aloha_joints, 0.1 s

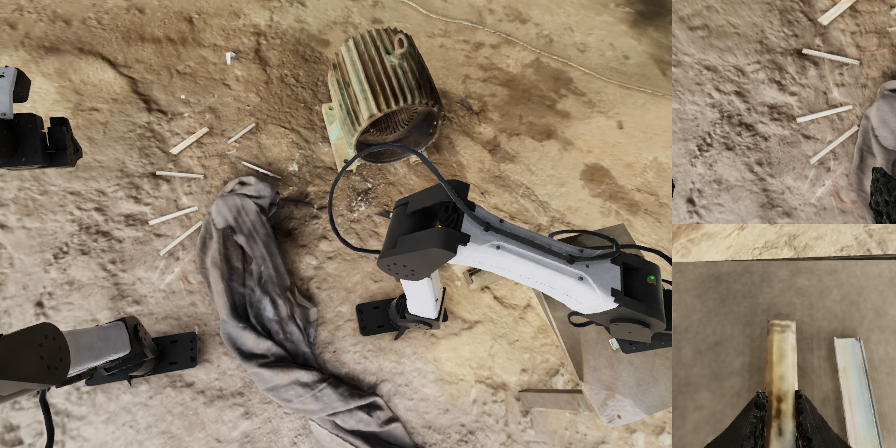R joints -119 66 63 -45 -26 -22, -89 -574 253, 8 -74 -66, -100 -7 -4, 16. L joints 12 77 99 -85 6 11, 272 307 320, 46 0 -89, -1 -100 -1, 94. Camera -103 -22 778, 40 -16 -90, -18 -98 10
[0.209, 1.344, 1.734, -1.484, 0.099, 0.190, 1.00, -2.083, 1.145, 1.104, -0.785, -0.449, -0.392, 0.17]

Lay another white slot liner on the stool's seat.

[0.209, 1.344, 1.734, -1.484, 0.099, 0.190, 1.00, -2.096, 1.137, 1.093, -0.753, -0.479, -0.432, 0.00]
